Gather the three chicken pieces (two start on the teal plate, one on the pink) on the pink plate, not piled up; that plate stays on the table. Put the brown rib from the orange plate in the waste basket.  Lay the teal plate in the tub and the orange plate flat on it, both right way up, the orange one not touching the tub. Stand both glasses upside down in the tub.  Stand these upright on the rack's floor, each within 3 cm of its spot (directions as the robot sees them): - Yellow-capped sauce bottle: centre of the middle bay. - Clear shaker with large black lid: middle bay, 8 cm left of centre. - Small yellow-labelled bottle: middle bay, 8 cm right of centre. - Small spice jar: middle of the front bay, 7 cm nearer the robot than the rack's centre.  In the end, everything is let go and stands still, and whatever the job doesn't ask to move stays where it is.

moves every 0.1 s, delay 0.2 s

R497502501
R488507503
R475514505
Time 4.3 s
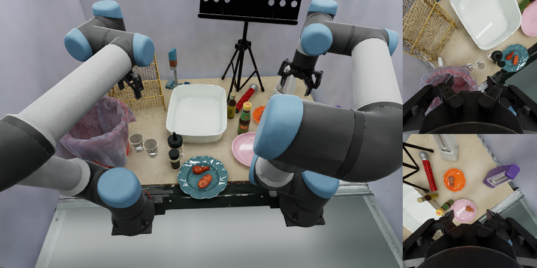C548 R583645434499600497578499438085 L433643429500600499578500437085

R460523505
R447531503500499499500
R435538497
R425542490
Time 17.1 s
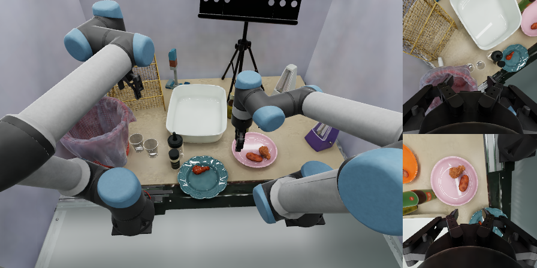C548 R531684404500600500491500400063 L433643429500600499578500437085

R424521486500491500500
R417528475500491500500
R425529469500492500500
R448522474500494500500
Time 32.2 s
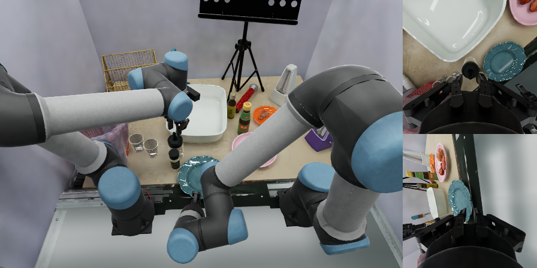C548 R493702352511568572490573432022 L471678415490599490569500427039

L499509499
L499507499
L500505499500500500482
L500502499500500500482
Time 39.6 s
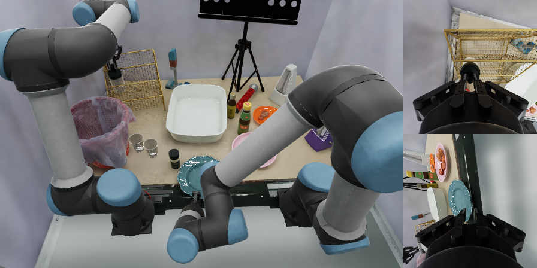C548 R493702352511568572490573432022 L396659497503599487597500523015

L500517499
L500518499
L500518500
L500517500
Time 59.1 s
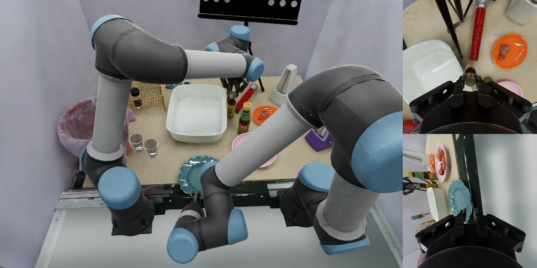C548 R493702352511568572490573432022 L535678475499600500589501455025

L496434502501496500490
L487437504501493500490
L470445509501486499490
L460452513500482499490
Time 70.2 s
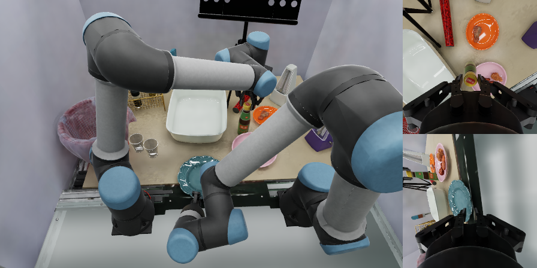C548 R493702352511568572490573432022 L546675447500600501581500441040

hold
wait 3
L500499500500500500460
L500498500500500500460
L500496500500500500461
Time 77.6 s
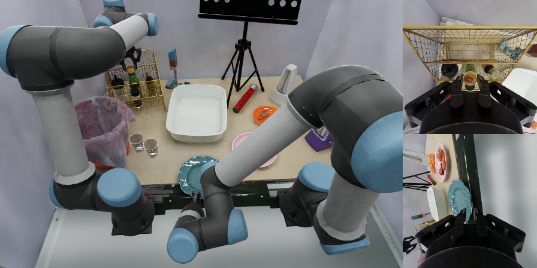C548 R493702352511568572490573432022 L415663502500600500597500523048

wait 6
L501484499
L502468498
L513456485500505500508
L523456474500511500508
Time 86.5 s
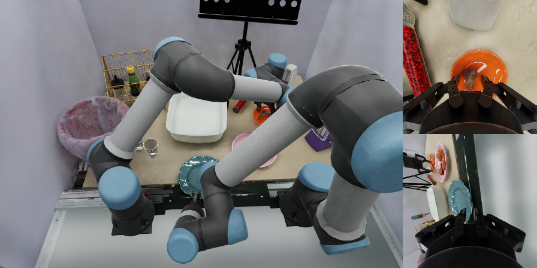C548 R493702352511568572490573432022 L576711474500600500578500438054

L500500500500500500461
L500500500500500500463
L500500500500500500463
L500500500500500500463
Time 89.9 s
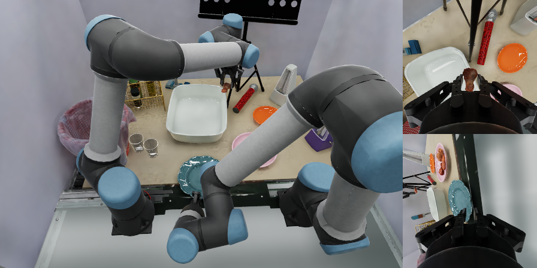C548 R493702352511568572490573432022 L516670485500600501592500462037

L380466490500490500490
L383471474500489500490
L370473455500488500490
L387477459500489500490
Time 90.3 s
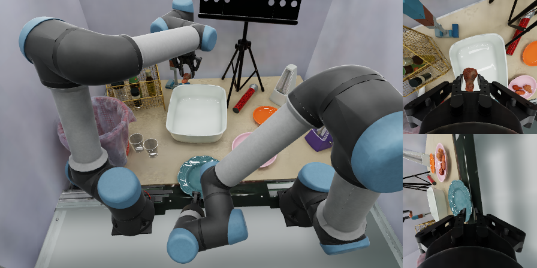C548 R493702352511568572490573432022 L478659481500600500596500472037

L399483448500489500490
L398488432499488500490
L412489440500490500490
L429496438500491500490
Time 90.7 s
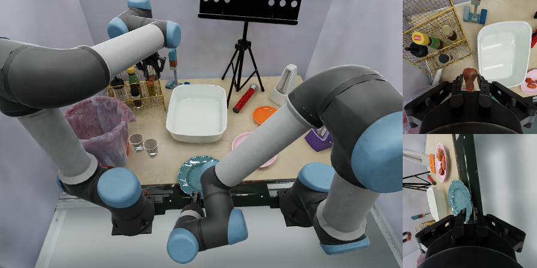C548 R493702352511568572490573432022 L432650461500600500599500489037

L434501429500490500490
L422503408499487500490
L445506421500490500490
L464507440499492500490
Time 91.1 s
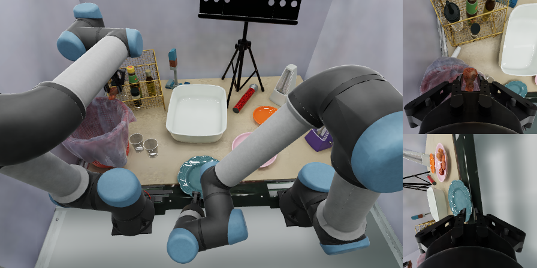C548 R493702352511568572490573432022 L406649435500600501600500502037

L480506462500495500490
L492504483
L497503495
L499502499
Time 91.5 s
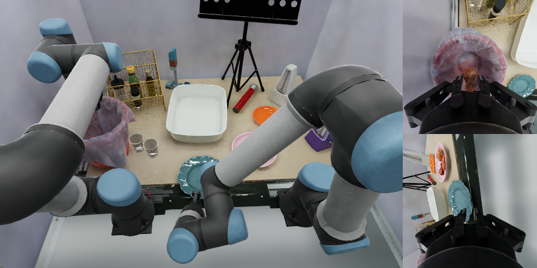C548 R493702352511568572490573432022 L396651419500600501600500510037

L499502499
L500502499
L500502499
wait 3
L500505502
L499518506
L499537512
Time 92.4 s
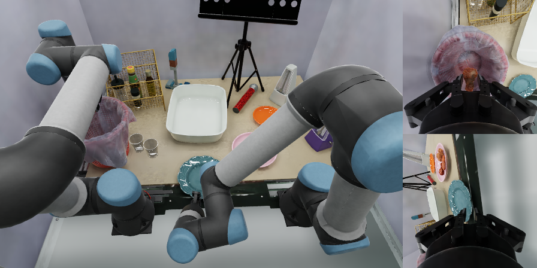C548 R493702352511568572490573432022 L396651419500600500600500510037

L498554514
L499567513
L499574508
L500576501
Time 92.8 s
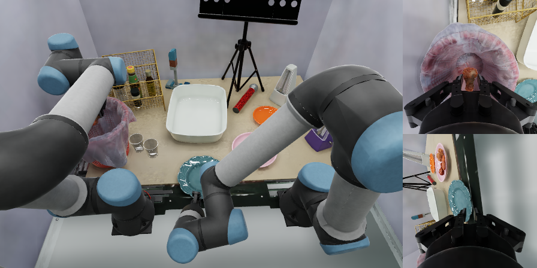C548 R493702352511568572490573432022 L396669423500600500600500510037

L500573494
L501565487
L501554484
L501541485
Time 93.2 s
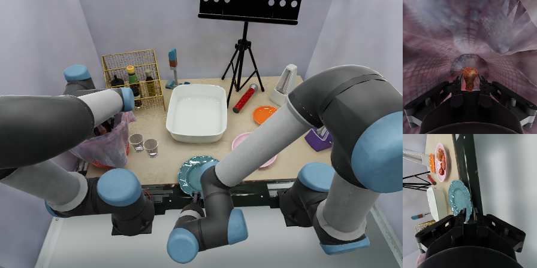C548 R493702352511568572490573432022 L396695422500600500600500510037

L501525490
L500511495
L500502499
hold
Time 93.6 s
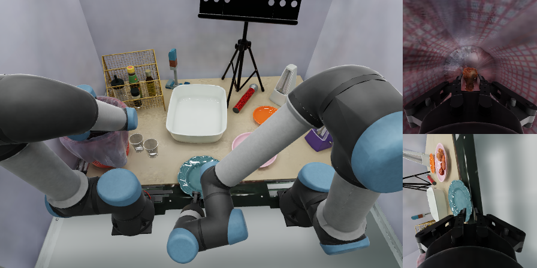C548 R493702352511568572490573432022 L396706418500600500600500510037

hold
hold
L500500500500500500514
L500500500500500500514
L500500500500500500514
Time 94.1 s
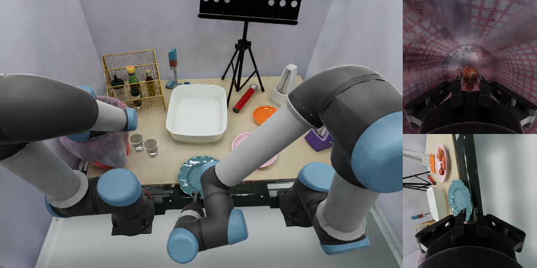C548 R493702352511568572490573432022 L396707418500600500600500510037

L500500500500500500510
hold
hold
hold
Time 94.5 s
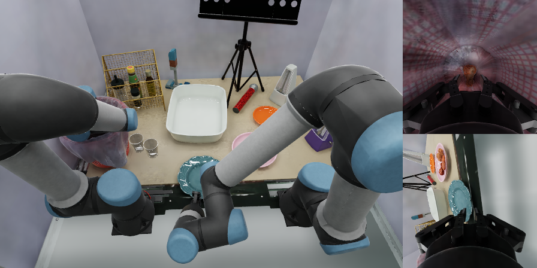C548 R493702352511568572490573432022 L396707418500600500600500510050

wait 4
L500485500
L500471500
L500452501
L500445501
L500439501
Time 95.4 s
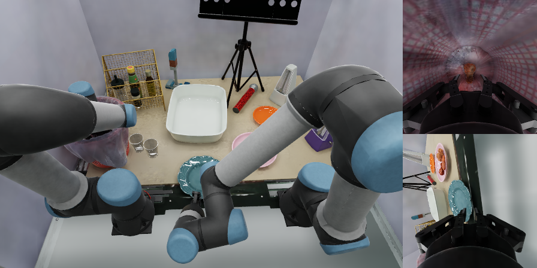C548 R493702352511568572490573432022 L396698417500600500600500510050

L500439501
L500439501
L500439501
L500439501
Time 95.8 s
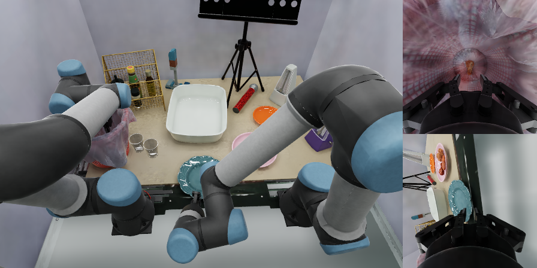C548 R493702352511568572490573432022 L396676417500600500600500510050

L500439501
L500445500500500500534
L500450500500500500534
L500471500500500500534
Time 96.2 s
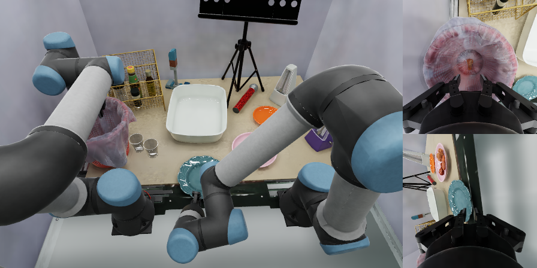C548 R493702352511568572490573432022 L396654418500600500600500510051

L500487500501500500521
L500499500501500500508
hold
hold
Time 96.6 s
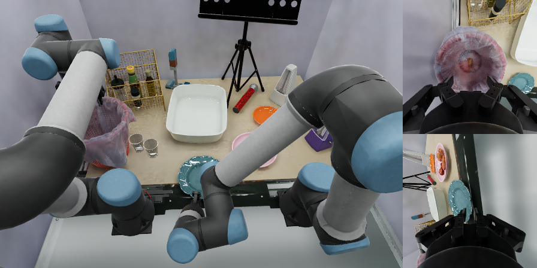C548 R493702352511568572490573432022 L396647418500600500600500510085

hold
R501505504
R501509508
R502512511
R502512511
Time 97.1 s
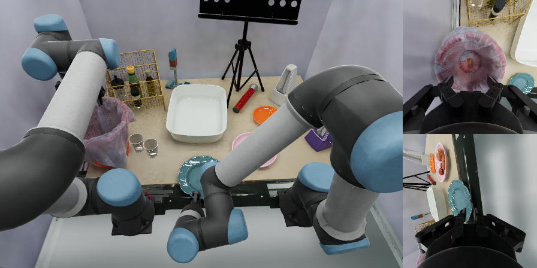C548 R493704353511568572490573432022 L396647418500600500600500510085

R503513511
R502512510
R502510508
R502508507
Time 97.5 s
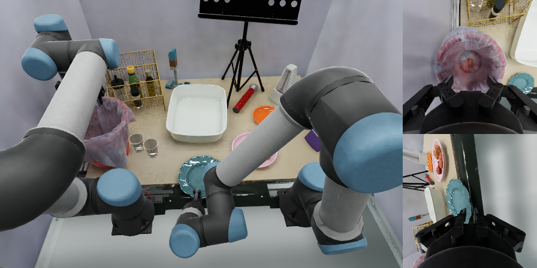C548 R494708357511568572490573432022 L396647418500600500600500510085

R502505505
R501503504
R501502505
R502502507
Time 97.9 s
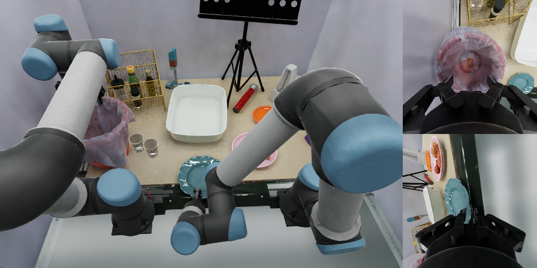C548 R494710359511568572490573432022 L396647418500600500600500510085

R503501508
R502501507
R502501506
R501500504
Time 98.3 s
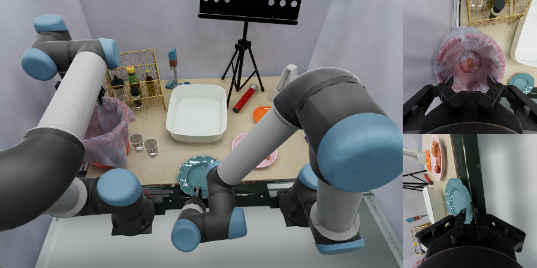C548 R494710361511568572490573432022 L396647418500600500600500510085

R501500503500500500478
R501500501500500500478
R501500501500500500479
R501500500500500500492
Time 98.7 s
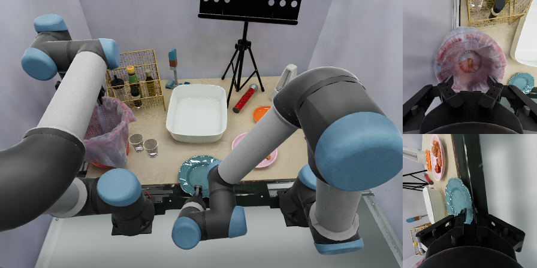C548 R494710362511568572490573432008 L396647418500600500600500510085

R501500500500500500491
R501500500500500500491
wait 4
R500486500
R500473500
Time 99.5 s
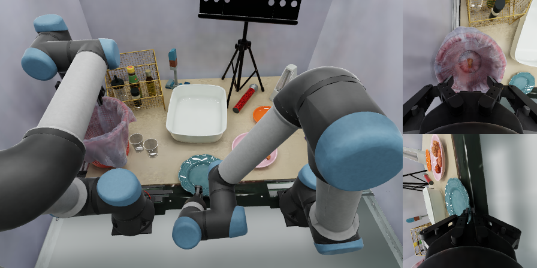C548 R495710362511568572490573432009 L396647418500600500600500510085

R499455500
R498448500500500500493
R498443502500500500494
R498443504500500500495
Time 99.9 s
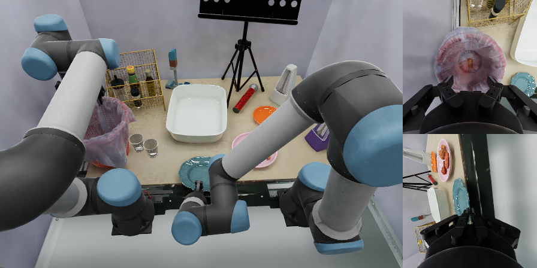C548 R495697362511568572490573432005 L396647418500600500600500510085

R496446515
R495448525
R494451532
R494450532
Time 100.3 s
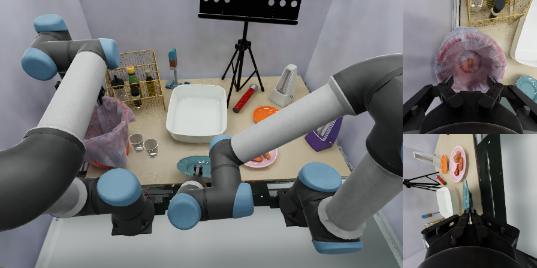C548 R494678367511568572491573432004 L396647418500600500600500510085

R494455529
R496459527
R497475516
R498487507
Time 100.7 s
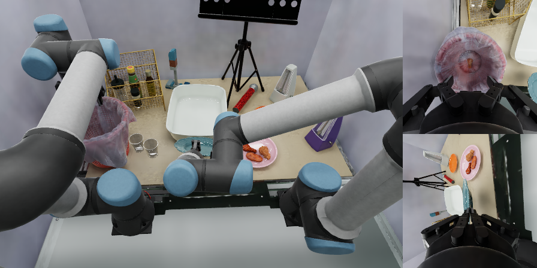C548 R493662377511569572491573432004 L396647418500600500600500510085

R498497501
R498497501
R498497501
R498497501
hold
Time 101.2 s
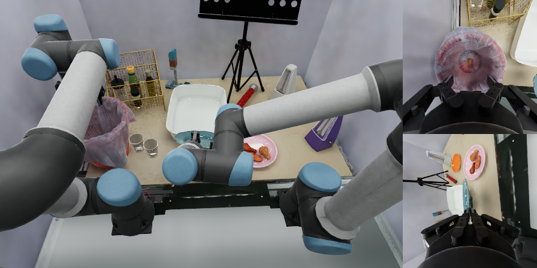C548 R493659379511568572491573432004 L396647418500600500600500510085

hold
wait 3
R495502507500501500496
R483507527500504500496
R469514558499508500496
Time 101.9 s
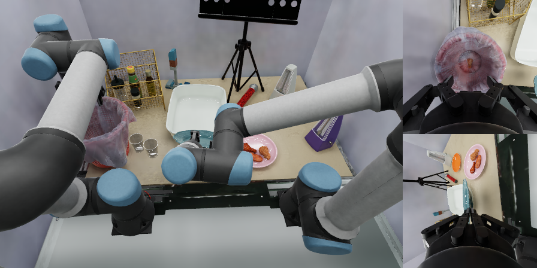C548 R492659379511568572490573432004 L396647418500600500600500510085

R462522591499512501496
R465531617499514501496
R478539634500514500496
R494545639500514500496
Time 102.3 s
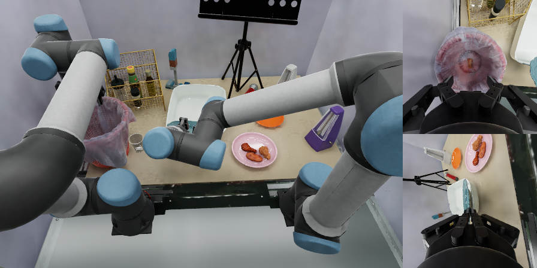C548 R480666408520569570481572434004 L396647418500600500600500510085

R511545629501513500496
R519539605501511500496
R518527568500506499496
R509513531
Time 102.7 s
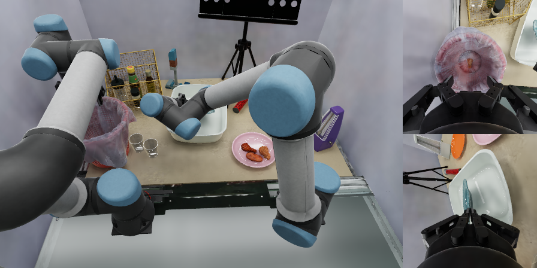C548 R481682455531568566471573438004 L396647418500600500600500510085

R502504507
hold
hold
hold
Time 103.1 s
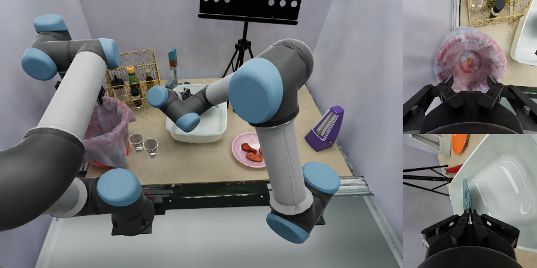C548 R484685463533568565470573439004 L396647418500600500600500510085

R500506500
R500512500
R500517500
R500518499
R501518499
R501518499
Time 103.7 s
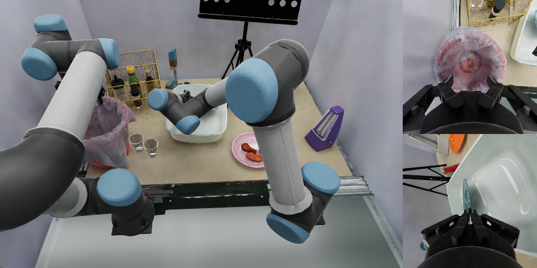C548 R483689463533568565470573439004 L396647418500600500600500510085

R501519499
R502514498
R502514498
R502516498
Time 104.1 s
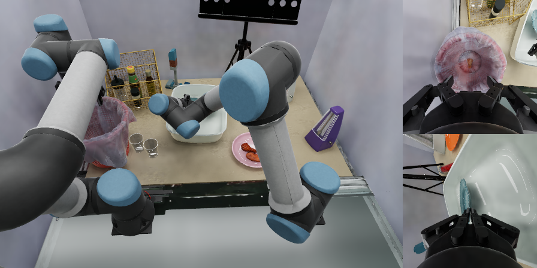C548 R483694463533568565470573439004 L396647418500600500600500510085

R501520498
R502520498
R502520498
R502521498
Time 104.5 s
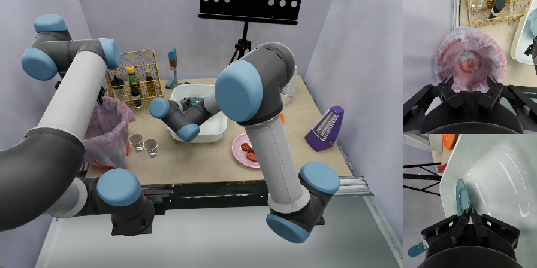C548 R483699464533568565469573439006 L396647418500600500600500510085

R502521498
R502515498
R502512498
R502510498
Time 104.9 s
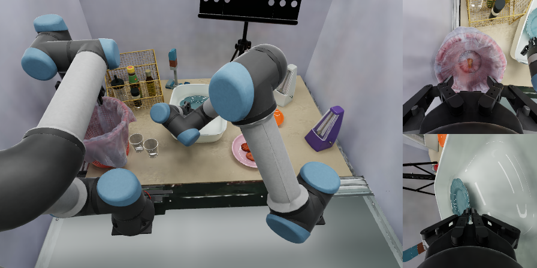C548 R483705464533568566469573439007 L396647418500600500600500510085

R502509498500500500514
R503506498500500500513
R503504498499500500513
R502504497
